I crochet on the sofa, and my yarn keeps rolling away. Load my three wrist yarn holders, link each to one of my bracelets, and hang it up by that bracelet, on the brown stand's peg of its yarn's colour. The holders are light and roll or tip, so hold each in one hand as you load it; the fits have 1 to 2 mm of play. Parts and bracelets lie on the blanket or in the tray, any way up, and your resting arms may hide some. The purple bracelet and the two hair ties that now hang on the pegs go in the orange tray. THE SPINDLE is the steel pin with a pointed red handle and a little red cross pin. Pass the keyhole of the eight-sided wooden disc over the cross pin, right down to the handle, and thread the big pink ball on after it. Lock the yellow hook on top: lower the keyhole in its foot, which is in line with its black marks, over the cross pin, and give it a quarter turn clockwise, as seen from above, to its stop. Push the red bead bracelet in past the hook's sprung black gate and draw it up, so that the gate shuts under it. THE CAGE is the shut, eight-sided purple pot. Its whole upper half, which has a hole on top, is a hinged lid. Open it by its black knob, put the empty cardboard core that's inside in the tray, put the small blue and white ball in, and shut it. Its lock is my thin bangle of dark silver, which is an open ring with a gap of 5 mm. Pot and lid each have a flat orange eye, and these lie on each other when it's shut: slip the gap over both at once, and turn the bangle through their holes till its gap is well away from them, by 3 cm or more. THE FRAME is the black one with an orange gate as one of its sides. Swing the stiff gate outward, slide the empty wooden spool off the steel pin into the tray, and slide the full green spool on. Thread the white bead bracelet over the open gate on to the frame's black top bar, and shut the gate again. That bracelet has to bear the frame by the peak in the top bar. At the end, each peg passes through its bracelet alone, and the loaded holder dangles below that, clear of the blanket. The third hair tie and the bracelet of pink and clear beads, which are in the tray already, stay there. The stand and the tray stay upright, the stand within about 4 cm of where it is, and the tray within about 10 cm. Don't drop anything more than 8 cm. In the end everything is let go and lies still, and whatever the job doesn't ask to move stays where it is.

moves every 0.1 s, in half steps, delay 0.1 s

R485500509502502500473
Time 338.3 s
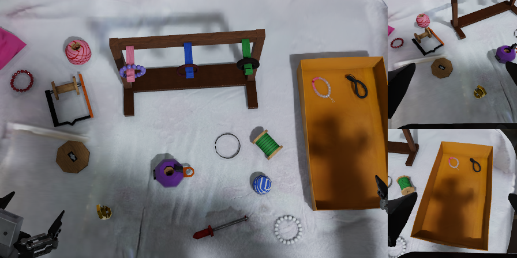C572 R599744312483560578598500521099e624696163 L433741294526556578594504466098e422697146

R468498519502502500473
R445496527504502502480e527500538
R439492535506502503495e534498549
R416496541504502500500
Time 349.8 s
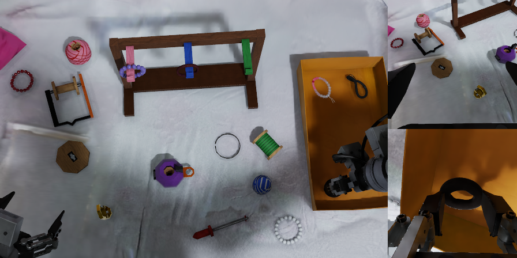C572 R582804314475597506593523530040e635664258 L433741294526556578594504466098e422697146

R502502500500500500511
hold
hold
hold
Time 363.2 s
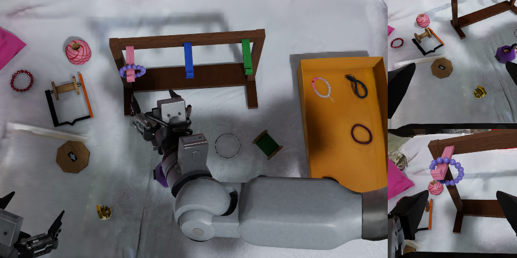C572 R478747351466540585593526526077e592695279 L433741294526556578594504466098e422697146

R480496504506506504500e477530490
R496504502
R506500504
R504498502
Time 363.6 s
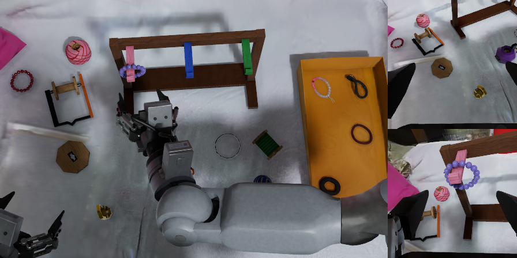C572 R473746351467536587593528524077e586700278 L433741294526556578594504466098e422697146

R504498502
R504498502
R502498502
hold
hold
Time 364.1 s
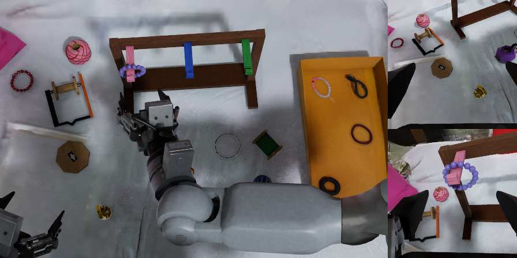C572 R474746351467536587593528523077e586700278 L433741294526556578594504466098e422697146

hold
R492508525501496494500
R484516545501494492500
R490514547501498492500
R493514538501498494500
R491512531500498496500e486510497
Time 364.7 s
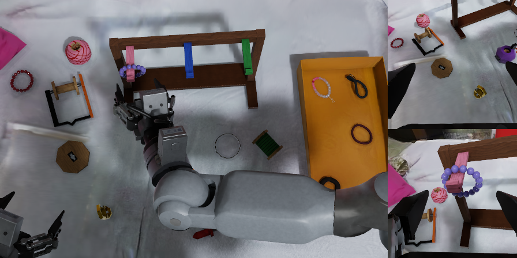C572 R471748357466537586594524526077e583699280 L433741294526556578594504466098e422697146

R495512530500498496500e488514495
R494512522
R497508516500500496500
R497508514
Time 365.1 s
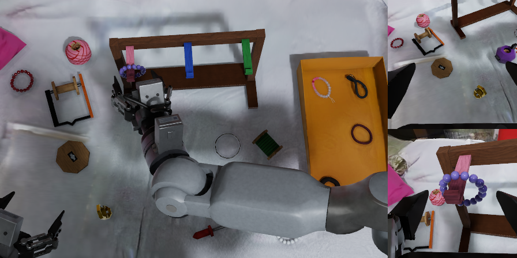C572 R470750362466538586594521528077e581700279 L433741294526556578594504466098e422697146

R495506514
R497508516
R495506516
R497506512e495512494
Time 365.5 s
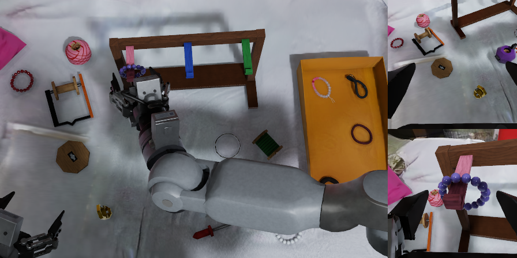C572 R468751365466538586594520528077e579700280 L433741294526556578594504466098e422697146

R499502506498500500460e499512492
R500504500498500502460
R500502500500500502460
R502504500500500500460
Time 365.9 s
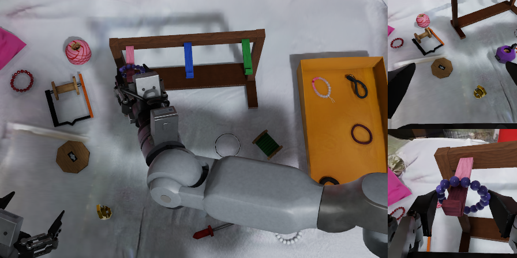C572 R468751366466538586594521528054e579702279 L433741294526556578594504466098e422697146

R502504500500500500460
R502504500500500500460
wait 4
R501488492498508500490
R501472484496518500490
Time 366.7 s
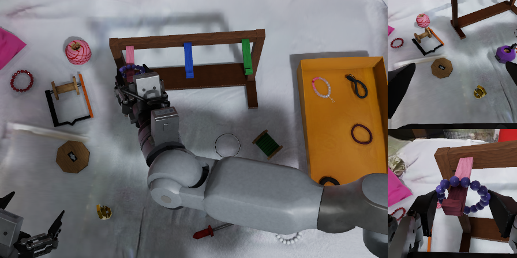C572 R469751366467538587594521526054e579702279 L433741294526556578594504466098e422697146

R495470467496512500490
R490476455
R499486444e515520483
R502490434e518526475
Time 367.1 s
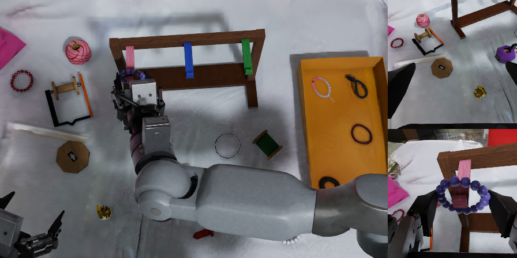C572 R469747360474539588596520519054e578702278 L433741294526556578594504466098e422697146

R529496420488488497490
R561496417481478490490
R592492436481476488490
R593488446481474488490e630460463
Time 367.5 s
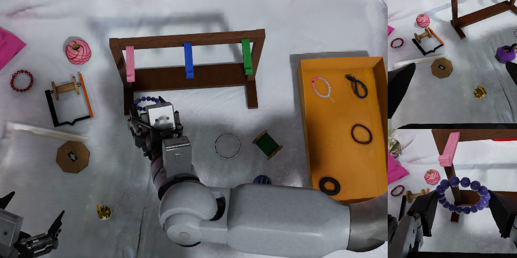C572 R479749345469550581595517526054e592702274 L433741294526556578594504466098e422697146

R606492459481476486490e629454451
R607494465481476488490
R609498473481476488490
R612498479481478488490
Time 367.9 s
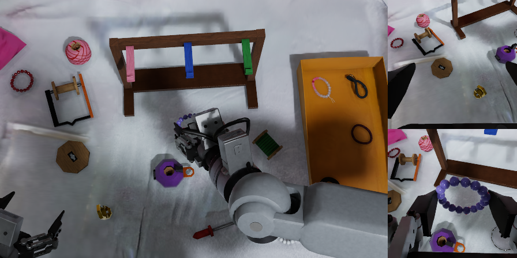C572 R501751336461565565590513541054e617691265 L433741294526556578594504466098e422697146

R614502484481478486490e583434441
R615506488481478486490e571436444
R617512492481478486490
R621518496481478484490
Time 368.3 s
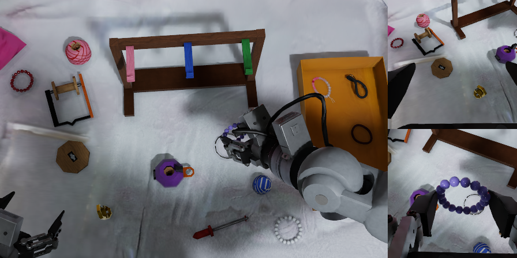C572 R523753331457577547583512555054e634677254 L433741294526556578594504466098e422697146

R621526498481478484490
R622528502481480484490
R622536506479480484490e504402520
R624540510479480482490e493412532
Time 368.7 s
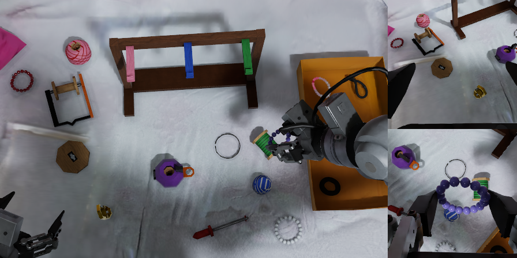C572 R546759329458587527573514567054e639665250 L433741294526556578594504466098e422697146

R623552516480480480490
R617560518479478482490
R602570525479478484490
R596578532481480482490
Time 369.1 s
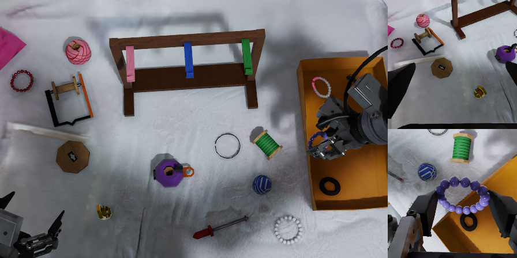C572 R567770330465594506562518577054e635655259 L433741294526556578594504466098e422697146

R571592538481480482490e413512597
R555602541481482484490e393536603
R535594531489488487490
R528584520497496492490
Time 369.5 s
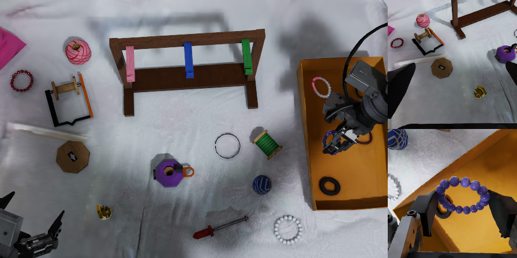C572 R578788336475596490552523582054e619659275 L433741294526556578594504466098e422697146

R512568505
R504556502
R502540502
R500530502
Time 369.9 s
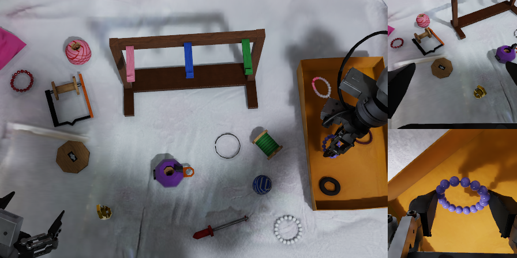C572 R581801337477597488551522583054e612668279 L433741294526556578594504466098e422697146

R498514504
R496504504
R494498505500502500514
R494498505500500500514
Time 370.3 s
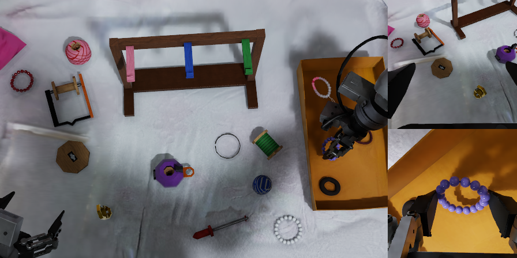C572 R581804337477597488552522583055e611671280 L433741294526556578594504466098e422697146

R496498504500500500512
hold
hold
hold
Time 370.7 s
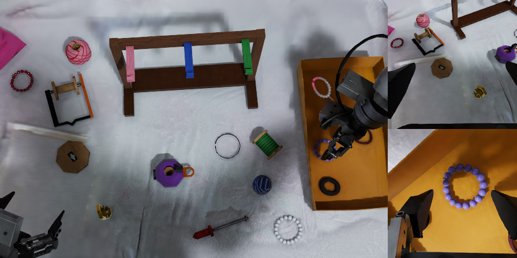C572 R581804338478597488552522582067e611670280 L433741294526556578594504466098e422697146

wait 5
R498472502
R498446502
R496412502502500502519
R492398497502500502519
R455416488508500503514
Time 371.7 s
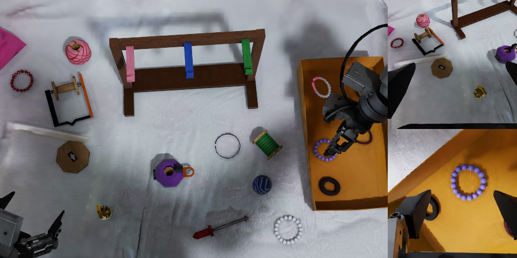C572 R581794338477597488553523582072e614664279 L433741294526556578594504466098e422697146

R419440481512502505500
R387472462511502509500
R382488466513502509500
R381502462511502509500e502502498
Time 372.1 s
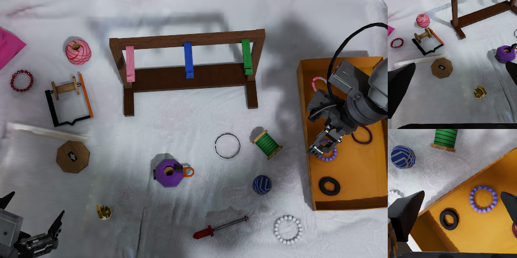C572 R566781336474597498555516582085e622656274 L433741294526556578594504466098e422697146

R381506462511504509500e491504507
R387510464513502507500
R387512462511502507500
R383514462511504509500
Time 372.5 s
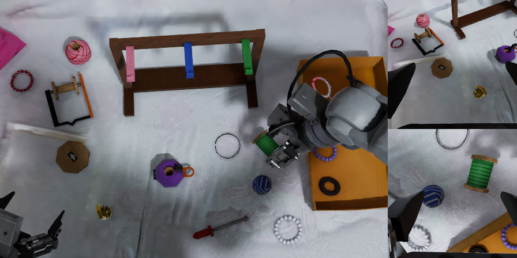C572 R544783330470595509558511581085e621658274 L433741294526556578594504466098e422697146

R383512464513504509500
R385514462511504509500e459524529
R383512462511504507500e449520536
R394512467512502505500
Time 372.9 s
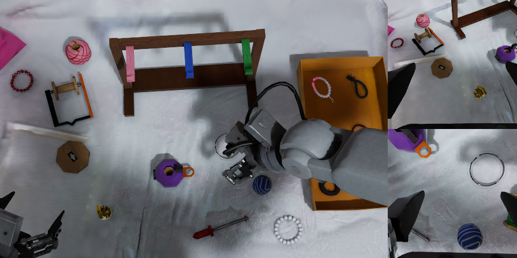C572 R521785325465592519561507579085e615666277 L433741294526556578594504466098e422697146

R397514465511502507500
R408510472509504507500
R414508471507504507500
R435504480508502505500
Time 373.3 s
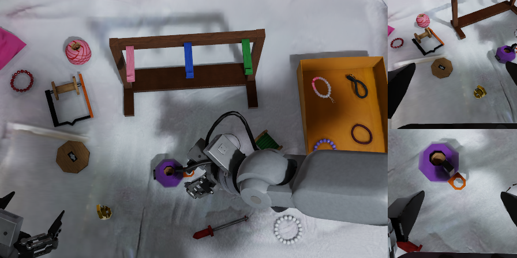C572 R501787320462588528563502578085e606673282 L433741294526556578594504466098e422697146

R449504482506502503500e465516513
R475502492e479504510
R491502493
R504502500
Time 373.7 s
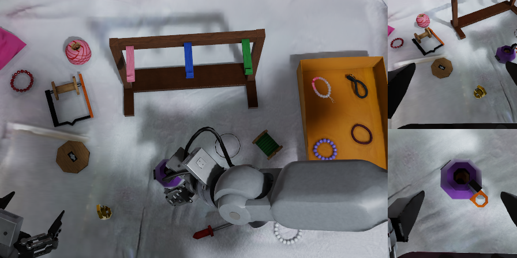C572 R492787317461587531564501577085e600677284 L433741294526556578594504466098e422697146

hold
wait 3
R489526509498500502500
R481546514
R485552517
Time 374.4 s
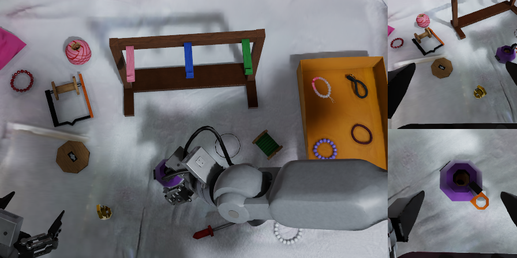C572 R491790318460586531564502577085e598678284 L433741294526556578594504466098e422697146

R487542513
R487534513
R487528509
R491524507
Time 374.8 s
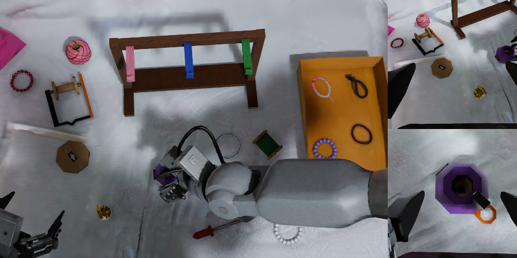C572 R488798321460587531564502577085e593682285 L433741294526556578594504466098e422697146

R494518505
R496514502
R494512501e497518494
R492514503e497520494
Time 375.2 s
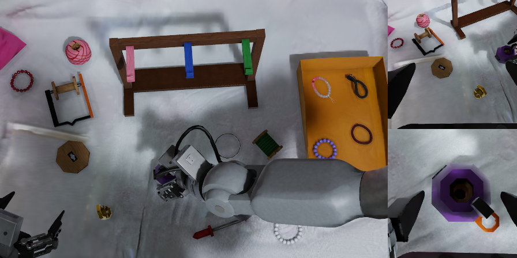C572 R487801322461587531564502577085e591684285 L433741294526556578594504466098e422697146

R492514503
R494512505
R494508501500498500460
R496502500500498500460
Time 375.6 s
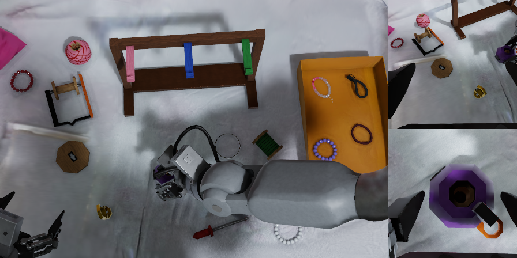C572 R486803323461587531564502577081e590687284 L433741294526556578594504466098e422697146

R498502500500500500460
R498502500500500500460
R500500500500500500460
R500500500500500500460
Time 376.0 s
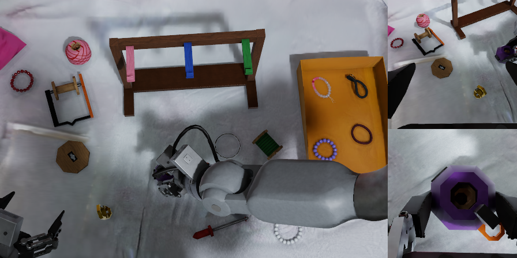C572 R486803323461587530564502577064e590687284 L433741294526556578594504466098e422697146

R498500498
R500502498
R500502500
R498500498
R500468496 L518506500502504496483
R504434496500498502490 L536512499504510494483
R520420482497490506490 L552520496505514490488
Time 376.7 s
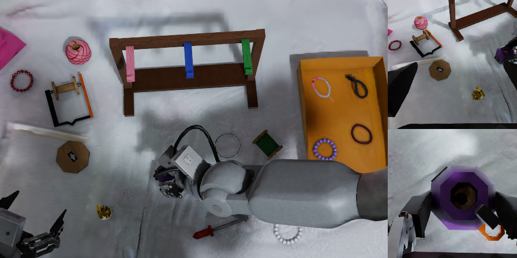C572 R487802322461587530564502577064e590686284 L434740295527555579594504465094e422697146

R541426463493484509490 L561524495505514488500
R561438449489480509490 L585530495507520485500
R565440447491478509490 L603534497510526481500e485514517
R565438447491478509490 L609540495510528481500e482522525
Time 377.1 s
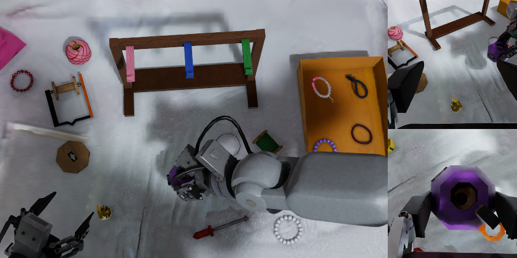C572 R496786315453586521554510583064e606673281 L451745294544547577588497452082e422699147

R565440445491480509490 L607542495510526481500
R562440451491480509490 L609540495512526481500
R562444451491480509490 L609542495512526481500
R556450459493482507490 L609542493510528481500
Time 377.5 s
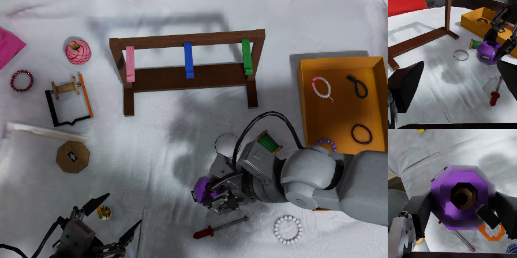C572 R510774305445583507540519589064e621662273 L474752293564533570576491435082e420706153

R549456462493484507490 L607542495510528481500
R535464471494488505490 L603540497509526483500
R530474480496492504490 L601542497509524483500
R513486487 L589536495507522485500
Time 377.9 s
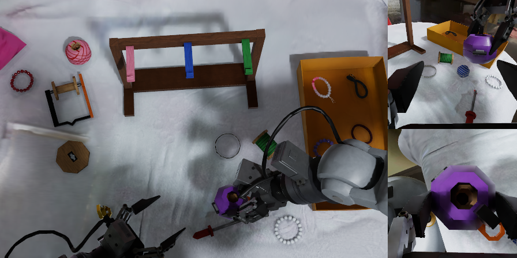C572 R519766298441581498531525592064e630654266 L496758292580517558560488421082e421717164

R504496494 L579536497507520487500
R498498496 L560528499507516489500
L546524498503512492500
Re496490506 L522514500500506496500
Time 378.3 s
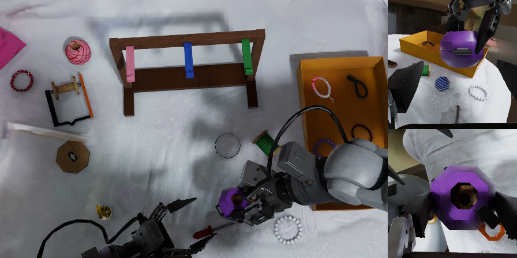C572 R520765297441580497529525592064e631653264 L511763291588507547547488413082e425726173

Re496490506 L508504501
hold
hold
hold
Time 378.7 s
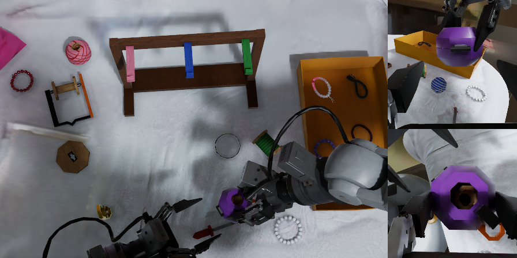C572 R520765297441580497529525592064e630652265 L513764291589506545546487412082e426727175

hold
L521504510500498504500
L537506517497498506500
L537498515
L527496514500500504500
L525502512e496506518
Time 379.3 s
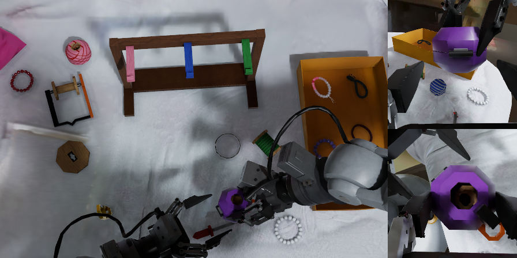C572 R520765297441580497529525592064e630652265 L518766294588509546547487413082e429729177

L523498512e492506519
L515500509
L511504507
L510504505
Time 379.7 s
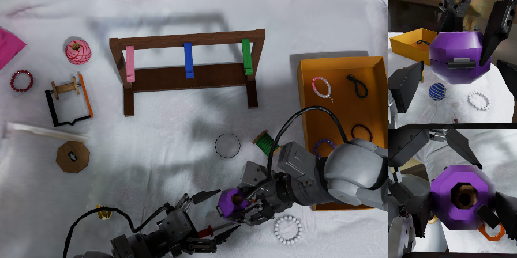C572 R520765297441580497529525592064e630652265 L522765296588509546547488413082e428731180

L512504505
L511504507e491502513
L511504507e489502515
L506504503
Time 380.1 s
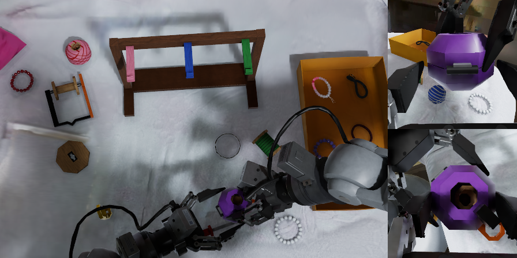C572 R520765297441580497529525592064e630652265 L525766297588509546547488413082e429731181

hold
hold
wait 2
L498502502498500502500
L496502502
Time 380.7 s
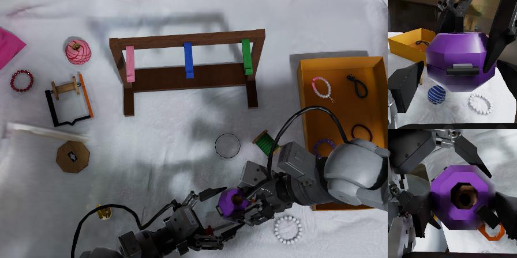C572 R520765297441580497529525592064e630652265 L525766297588510546547487413082e428732182

L496498502500500502460
L498496502500500500460
L500494502500500500460
L500496502500500500460
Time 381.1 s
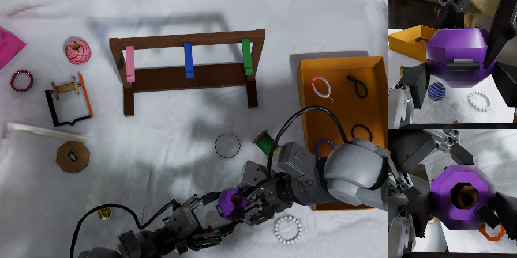C572 R520765297441580497529525592064e630652265 L525767297588511546547487413064e427731182

L500496502502500500460
L500496502502500500460
L500496502
L500496502
L500496502
L500496502
L500496502
L500496502
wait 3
R500500500500500500514
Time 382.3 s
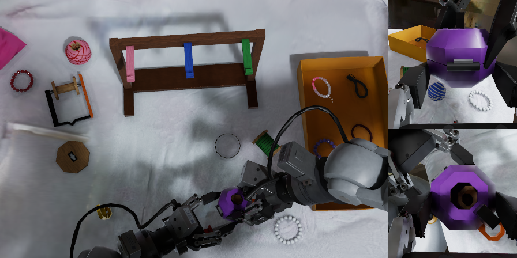C572 R520765297441580497529525592064e630652265 L525767297588512546547487413064e427731182

R500500500500500500512
R500500500500500500511
hold
L500504498
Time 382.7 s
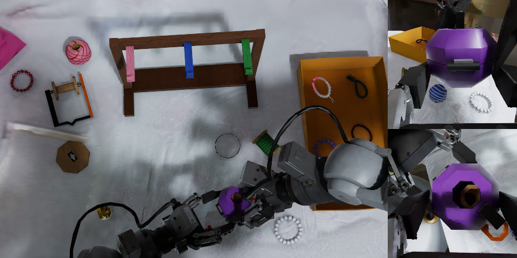C572 R520765297440580497529525592074e631652264 L525766298588511546547488413064e427732183

L500504498
L500504498
R520474502 L500504498
R538448503 L500504498
R553428509502498500460
R556422505502496500460
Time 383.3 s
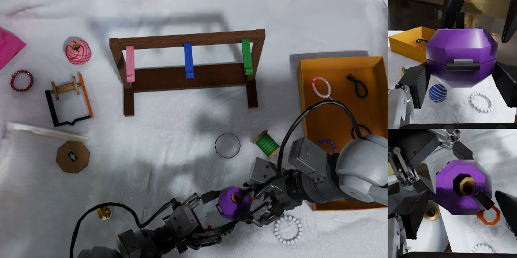C572 R525758297440580496529526592070e634648260 L525766298588511546547488413064e427732183

R538440505504484500461
R514460501506472501480
R507476509506468501491
R507478513506466501500
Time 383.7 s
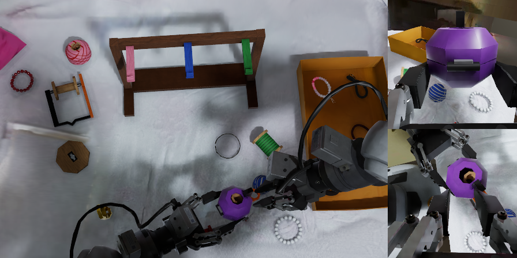C572 R530747296441580489514524596028e636642256 L525766297588511546547488412064e427732183

R508484519508466501500
R508488523508466501500
R508498525506466501500
R508502529508466501500
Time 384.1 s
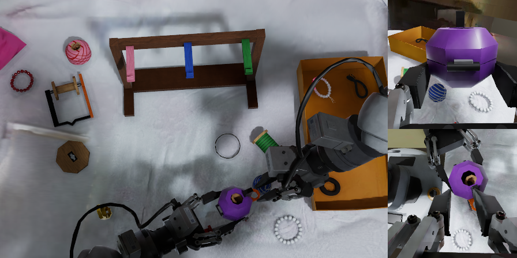C572 R531744298444580478489519597026e631639262 L525766297588511546547488413064e427731183

R510508529508466501500e471514536
R508510527506468501500e471518536
R504508524506472501500
R506508523506476501500
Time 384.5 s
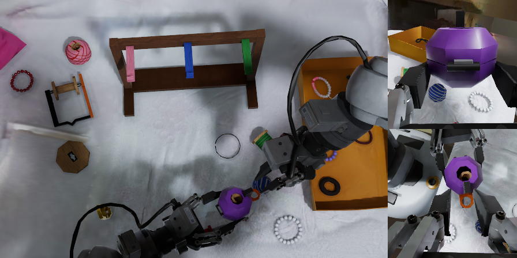C572 R532746302450580468465515592026e625640270 L525766297588511546547488413064e427731183

R506506519504482500500
R507506515502486500500
R503502510502492500500
R501502506
